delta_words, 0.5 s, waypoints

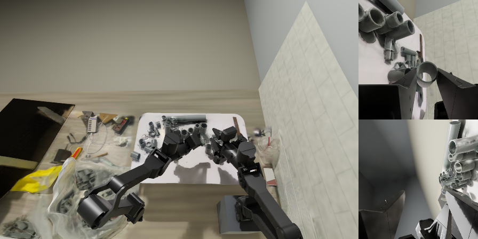R 135 734 394, -52 20 83, -9 95 -29, 54. L 64 784 388, 72 40 57, 49 -87 0, 22. Camera 914, -1 84 54, 100 2 0

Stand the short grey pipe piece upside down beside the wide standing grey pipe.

R left 4 down 2 near 4 tipaway 0 close 1 L left 6 up 16 near 2 tipnear 7 ccw 4 tipright 10 close 5
